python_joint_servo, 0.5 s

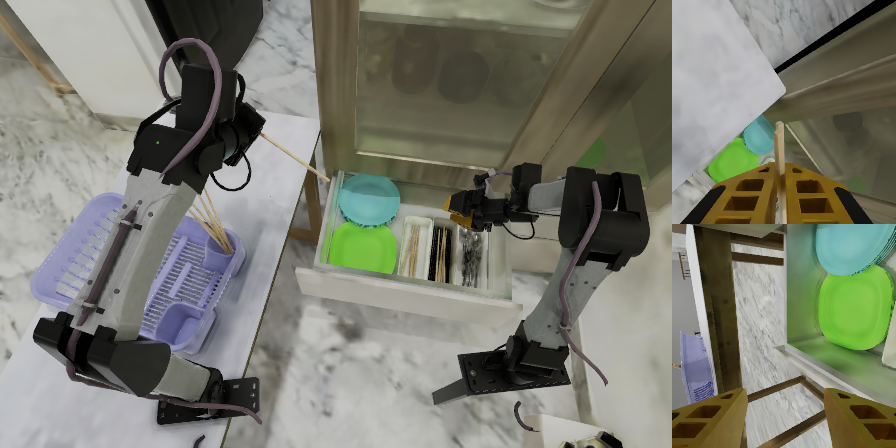R joints -16 117 55 -12 -56 12, 379 -270 0, 37 76 -53, -12 -53 -84, 47. L joints -24 90 103 -53 -10 -61, 406 168 339, 77 -13 -63, 39 -69 61, 3. Camera -87 43 860, 47 -2 -88, -9 -100 -2
right.servo_j([-0.276, 2.050, 0.965, -0.215, -0.975, 0.210])
right.gripper.move(0.047)
left.servo_j([-0.415, 1.571, 1.799, -0.922, -0.180, -1.064])
left.gripper.move(0.003)

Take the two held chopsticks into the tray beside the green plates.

right.servo_j([-0.249, 1.891, 0.987, -0.337, -1.169, 0.268])
left.servo_j([-0.377, 1.588, 1.794, -0.862, 0.092, -1.032])
left.gripper.move(0.000)
